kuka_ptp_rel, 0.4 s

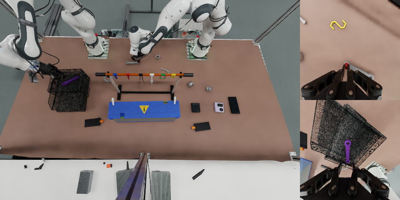R joints -17 -5 -4 -131 13 109 29, 409 -636 232, -19 30 -94, -85 -53 0, 40. L joints -55 37 -24 -109 25 141 -126, 132 -89 37, 4 0 -100, 49 -87 1, 11. Camera 868 27 1050, -31 0 -95, -1 100 0

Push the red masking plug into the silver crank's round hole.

R: GRIP(40.3)
L: PTP_REL {A1 1.99, A2 0.89, A3 -2.29, A4 0.39, A5 3.06, A6 -0.91, A7 18.66}
L: GRIP(0.0)
